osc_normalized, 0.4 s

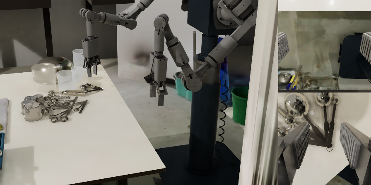R 604 -189 89, 0 0 -100, -77 -64 0, 37. L 430 439 175, 2 1 -100, 3 -100 -1, 81. Base. Camera 875 1818 838, -24 -89 -40, -97 26 0

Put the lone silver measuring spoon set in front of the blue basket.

[0.002, -0.090, 0.021, 0.000, -0.001, -0.086, 0.01, 0.000, 0.000, 0.000, 0.000, 0.000, 0.000, -1.00, 0.000, 0.000, 0.000]
